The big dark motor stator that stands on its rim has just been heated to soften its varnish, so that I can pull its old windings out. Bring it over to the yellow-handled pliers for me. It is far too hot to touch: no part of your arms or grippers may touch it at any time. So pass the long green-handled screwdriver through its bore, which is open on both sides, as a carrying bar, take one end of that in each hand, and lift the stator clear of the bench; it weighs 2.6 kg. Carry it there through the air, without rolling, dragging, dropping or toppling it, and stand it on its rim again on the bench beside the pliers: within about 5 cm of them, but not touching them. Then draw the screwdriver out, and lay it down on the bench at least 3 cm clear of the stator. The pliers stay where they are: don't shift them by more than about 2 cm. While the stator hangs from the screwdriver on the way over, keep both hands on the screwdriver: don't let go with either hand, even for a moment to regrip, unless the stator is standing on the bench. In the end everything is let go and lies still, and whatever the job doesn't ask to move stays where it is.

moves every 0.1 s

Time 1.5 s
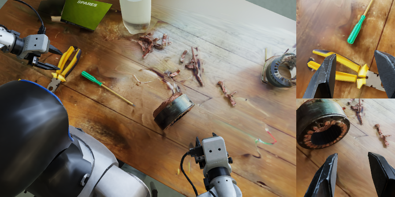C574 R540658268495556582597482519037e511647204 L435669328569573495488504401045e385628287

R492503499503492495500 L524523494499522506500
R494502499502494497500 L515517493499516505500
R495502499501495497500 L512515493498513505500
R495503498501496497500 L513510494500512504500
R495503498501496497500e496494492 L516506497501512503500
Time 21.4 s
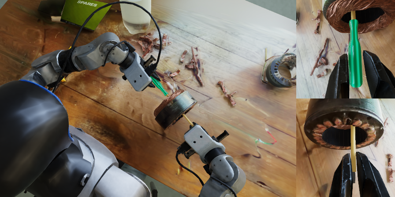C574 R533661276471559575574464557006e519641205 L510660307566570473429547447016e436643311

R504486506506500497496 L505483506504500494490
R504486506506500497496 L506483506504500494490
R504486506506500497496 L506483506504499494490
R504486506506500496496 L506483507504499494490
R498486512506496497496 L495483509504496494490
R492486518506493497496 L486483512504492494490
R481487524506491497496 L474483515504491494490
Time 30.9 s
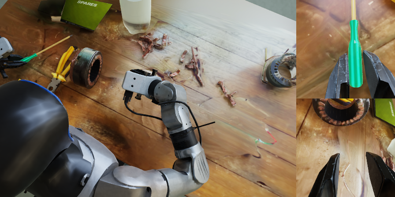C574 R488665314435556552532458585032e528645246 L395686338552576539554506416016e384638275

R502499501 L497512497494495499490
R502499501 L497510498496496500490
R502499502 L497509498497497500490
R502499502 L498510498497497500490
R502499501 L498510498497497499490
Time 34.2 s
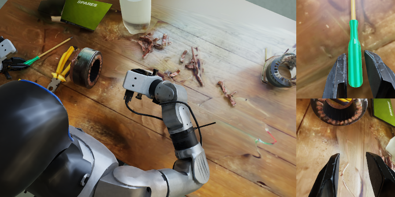C574 R489664314436555553533458584032e529645246 L395692337551578537559500419027e385640277

L499501499499499500517
hold
hold
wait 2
L496479497
L494456495
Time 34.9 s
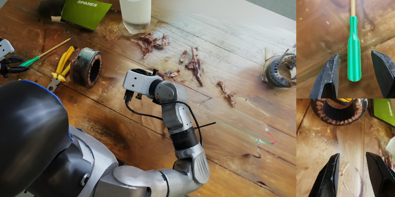C574 R489664314436555553533458584032e529645246 L393689335549579536560499420037e384638276

L491440493
L490435495503501497500
L493456497503500497500
L498476502504500498500
L501491503503500499500
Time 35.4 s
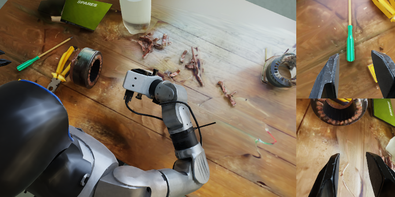C574 R489664314436555553533458584032e529645246 L389671333550578537560500420037e381629272

L500497501
L499498500
hold
hold
hold
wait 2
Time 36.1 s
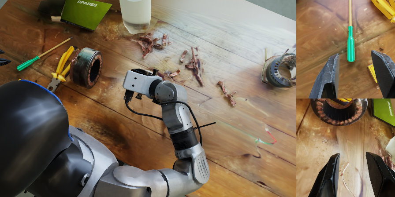C574 R489664314436555553533458584032e529645246 L389670333550578538560500420037e381628271

hold
hold
hold
hold
hold
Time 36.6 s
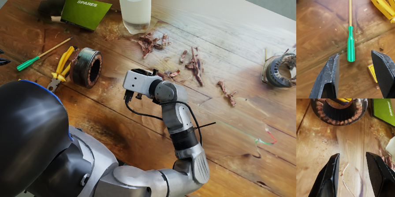C574 R489664314436555553533458584032e529645246 L389670333550578538560500420037e381628271

hold
hold
hold
hold
hold
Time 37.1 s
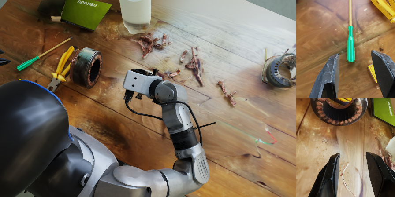C574 R489664314436555553533458584032e529645246 L389670333550578538560500420037e381628271

hold
hold
hold
hold
hold
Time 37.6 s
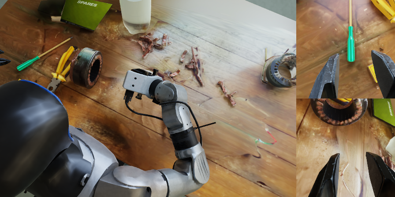C574 R489664314436555553533458584032e529645246 L389670333550578538560500420037e381628271

done
